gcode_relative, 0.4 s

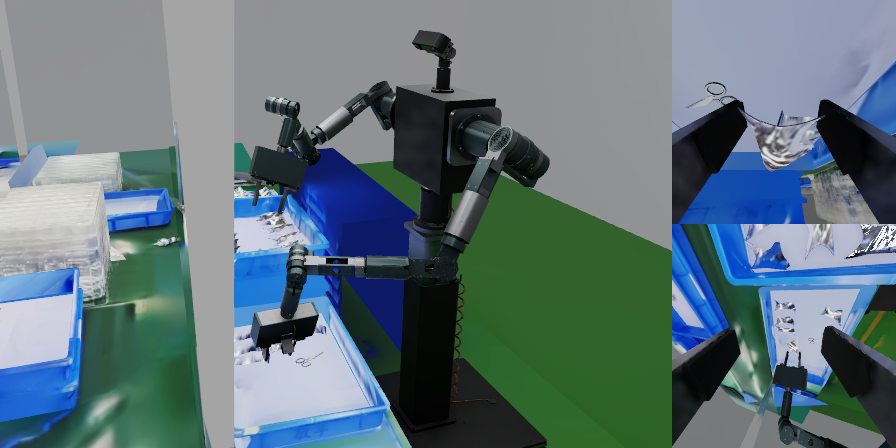R 535 -20 374, 35 19 -91, -94 8 -34, 70. L 604 305 91, 7 -42 -91, 99 10 3, 58. Camera 947 1675 949, -32 -88 -34, -94 34 0

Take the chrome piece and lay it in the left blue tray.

T1 G91 G1 X0.0 Y0.0 Z0.0 A0.0 B0.0 C0.0 S70.2
T2 G91 G1 X-10.9 Y49.7 Z-30.5 A0.2 B1.6 C2.9 S16.9
